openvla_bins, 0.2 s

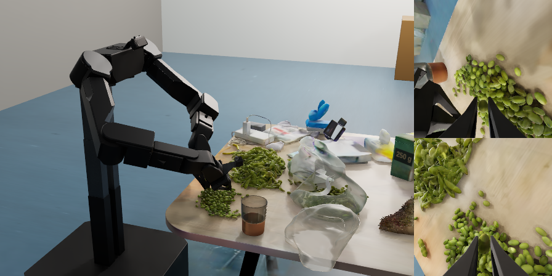R 75 174 1709, 47 54 70, 25 68 -69, 15. L -2 172 1727, 19 91 -38, -40 42 81, 13. Camera 818, 0 -94 -34

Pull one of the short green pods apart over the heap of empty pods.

127 129 127 127 138 101 33 131 128 129 129 118 156 32
